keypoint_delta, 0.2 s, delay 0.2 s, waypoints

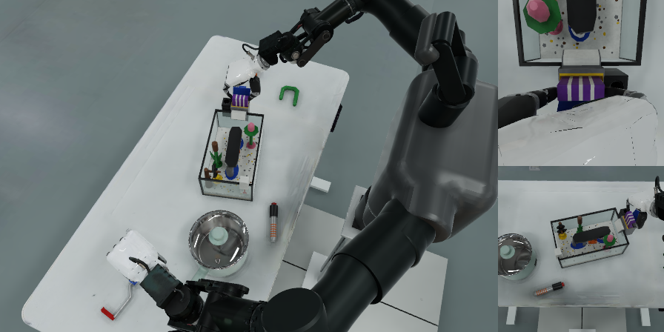R -28 850 753, -4 98 -19, -99 -1 15, 49, tips -29 91 192, -31 171 206, -32 117 142, -51 122 141, -69 129 139. L -240 801 258, -10 90 42, -76 -34 55, 46, tips 11 91 200, 12 166 210, 20 115 147, 38 118 146, 56 125 146. Camera 1002, 0 86 51, 100 0 0

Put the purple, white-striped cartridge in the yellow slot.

R499503498449500508546500493i500500500 L500500501497498501504501496t500501500i500499500
